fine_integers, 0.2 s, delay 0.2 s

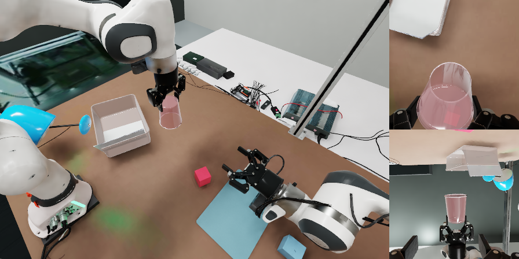R 463 125 253, -3 100 4, -100 -3 1, 88. L 444 401 318, -1 4 -100, 100 -6 -2, 72. Camera 155 -2 772, 46 43 -77, 69 -72 0
46323,12477,25317,-11940,11706,12623,8820,44444,40097,31790,-22553,-21283,-299,7245

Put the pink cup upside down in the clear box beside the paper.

46045,11891,25647,-12029,11762,12569,8820,42334,47847,31709,-23060,-20787,-91,3234
